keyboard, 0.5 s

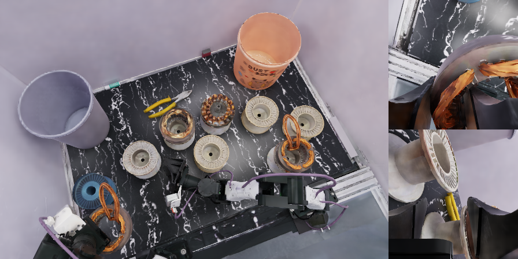R -104 940 161, -94 2 33, 11 -93 36, 53. L -290 820 -76, -29 90 32, 73 0 68, 35. Camera 1045, 0 95 31, 100 0 0

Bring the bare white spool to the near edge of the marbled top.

R> a10 f10 w4 i11 l4 x1 L> x35
